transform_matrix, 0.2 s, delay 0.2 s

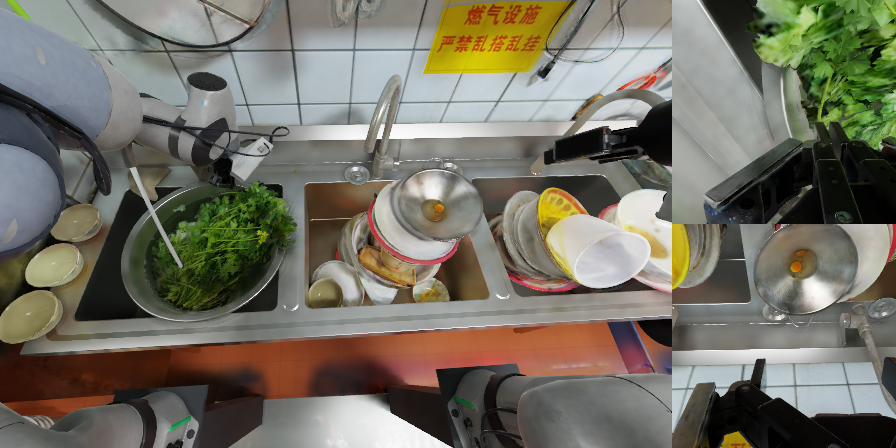R 353 -404 634, 51 2 -86, -1 100 1, 88. L 597 266 288, 6 18 -98, -89 45 3, 8. Camera 74 -3 937, 50 -6 -87, -6 -100 3
right matrix: -0.858 -0.010 0.514 0.353 -0.002 1.000 0.017 -0.404 -0.514 0.013 -0.858 0.634; gripper: 0.088
left matrix: -0.445 -0.894 0.058 0.597 -0.876 0.448 0.180 0.266 -0.187 0.029 -0.982 0.288; gripper: 0.008

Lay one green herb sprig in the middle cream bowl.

left matrix: -0.431 -0.902 0.021 0.593 -0.885 0.427 0.185 0.260 -0.176 0.061 -0.982 0.274; gripper: 0.015
